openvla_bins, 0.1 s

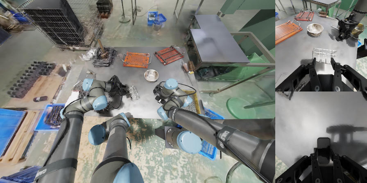R 228 81 769, 4 41 91, 61 -73 30, 45. L -97 -21 684, 64 6 77, 48 75 -45, 58. Camera 753, -4 -41 -91

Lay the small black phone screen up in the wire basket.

128 127 124 128 128 128 14 128 128 128 128 128 128 167
